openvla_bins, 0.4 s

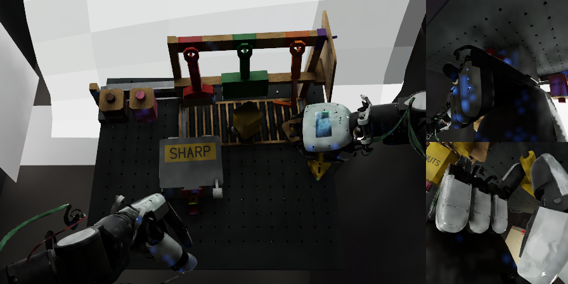R 226 28 884, -8 85 52, 98 16 -11, 11, tips 52 97 72, 53 61 76, 28 80 14, 41 79 -2, 54 79 -14. L -45 190 728, 93 24 27, -15 -41 90, 35, tips 39 -104 74, 39 -43 77, 23 -73 15, 37 -72 0, 53 -72 -12. Camera 851, -2 -43 -90

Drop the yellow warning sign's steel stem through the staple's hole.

103 154 109 75 124 147 0 128 128 128 128 128 128 128 128 128 128 128 128 128 128 128 142 104 108 176 140 156 82 128 128 128 128 128 128 128 128 128 128 128 128 128 128 128
